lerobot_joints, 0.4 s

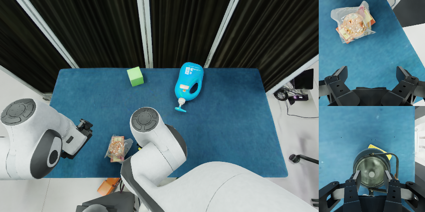R joints 16 -1 27 -150 1 148 89, 318 41 114, -1 -1 -100, -100 3 1, 40. L joints 3 -34 10 -170 8 136 79, 301 310 168, 0 0 -100, -88 48 0, 85. Camera 193 1 835, 39 3 -92, 7 -100 0
{"right_j1.pos": 15.6, "right_j2.pos": -0.9, "right_j3.pos": 27.0, "right_j4.pos": -149.7, "right_j5.pos": 0.7, "right_j6.pos": 148.0, "right_j7.pos": 88.7, "right_grip.pos": 47, "left_j1.pos": 2.8, "left_j2.pos": -33.7, "left_j3.pos": 10.5, "left_j4.pos": -170.0, "left_j5.pos": 8.4, "left_j6.pos": 136.3, "left_j7.pos": 79.3, "left_grip.pos": 100}

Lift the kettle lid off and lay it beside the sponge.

{"right_j1.pos": 15.3, "right_j2.pos": 1.1, "right_j3.pos": 26.9, "right_j4.pos": -150.1, "right_j5.pos": -0.9, "right_j6.pos": 150.9, "right_j7.pos": 91.2, "right_grip.pos": 47, "left_j1.pos": 2.8, "left_j2.pos": -33.7, "left_j3.pos": 10.5, "left_j4.pos": -170.0, "left_j5.pos": 8.4, "left_j6.pos": 136.3, "left_j7.pos": 79.3, "left_grip.pos": 99}
